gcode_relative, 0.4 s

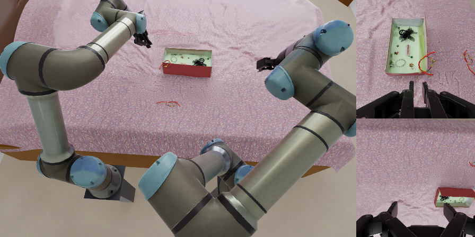R 371 -362 411, 47 1 -88, -2 100 1, 87. L 687 162 203, -4 -50 -87, -100 7 1, 18. Camera -159 -45 1004, 46 2 -89, 6 -100 0

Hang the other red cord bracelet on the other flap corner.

T1 G91 G1 X0.0 Y0.0 Z0.0 A0.0 B0.0 C0.0 S83.6
T2 G91 G1 X0.8 Y3.2 Z2.6 A0.0 B0.0 C0.0 S17.6
